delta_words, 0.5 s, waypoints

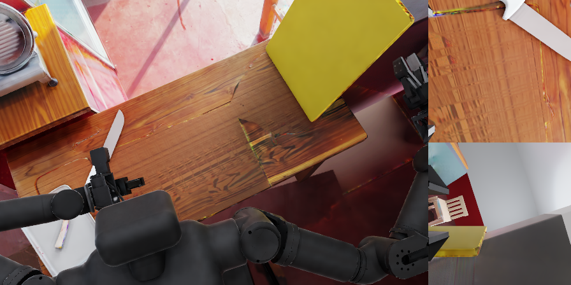R 491 866 525, -39 -15 91, 85 31 42, 44. L -284 1238 282, 12 95 30, 95 -20 24, 107. Camera 1370, 0 94 33, 100 0 0

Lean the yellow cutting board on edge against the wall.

done
